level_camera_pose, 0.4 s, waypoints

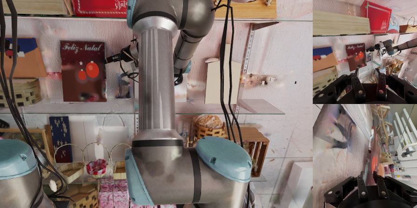R -256 192 1070, -86 35 38, -41 -2 -91, 36. L -476 83 670, 40 39 83, 90 1 -43, 58. Camera 418, 1 38 93, 100 -2 0
R436548517414535538459498409036 L381521417540539583590501457058

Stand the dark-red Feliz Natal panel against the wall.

R438548517414534538459499409036 L381521417540539583590501456057
